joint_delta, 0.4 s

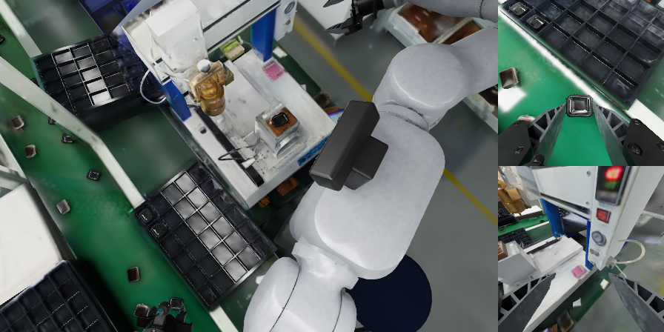R joints -6 33 -26 -92 62 -10 50, 248 -506 233, 71 38 -59, 47 -88 0, 82. L joints 87 -1 -29 -90 -31 -7 -29, 203 398 13, 15 -37 -92, -92 -39 1, 41. Camera 97 167 1010, 14 -23 -96, -85 -52 0

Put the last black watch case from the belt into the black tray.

L440425460459753457349490
